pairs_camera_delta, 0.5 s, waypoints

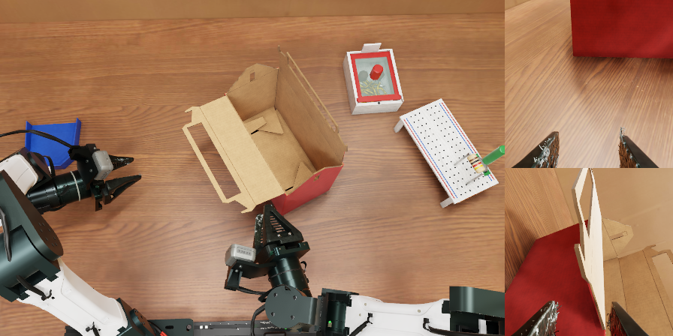R 24 85 756, -29 -85 44, 33 -53 -78, 29. L -243 4 861, 84 -28 47, 45 84 -31, 39. Camera 910, 0 -33 -94

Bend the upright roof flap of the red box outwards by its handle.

R: position x=+63 y=-50 z=-44 rotation rx=-16.2 ry=-22.1 rz=+8.0 grip=+7 | L: position x=+0 y=+0 z=+0 rotation rx=+0.0 ry=+0.0 rz=+0.0 grip=+1
